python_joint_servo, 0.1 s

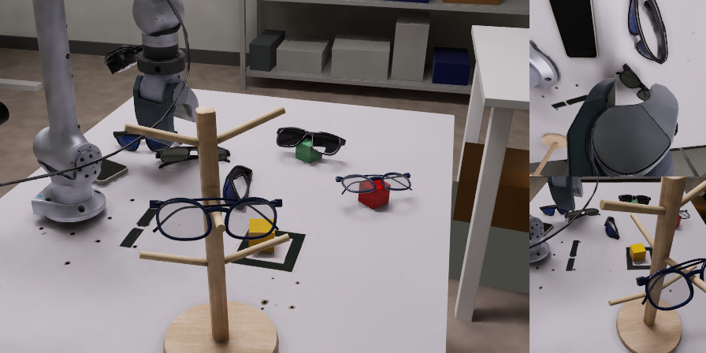R joints 63 91 -56 55 1 -8, 99 202 81, -3 0 -100, 33 95 -1, 65. Camera 547 -857 594, -20 86 -48, 97 23 0
arm.servo_j([1.095, 1.593, -0.980, 0.961, 0.014, -0.144])
arm.gripper.move(0.065)

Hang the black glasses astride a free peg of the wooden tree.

arm.servo_j([1.091, 1.592, -0.965, 0.948, 0.006, -0.322])
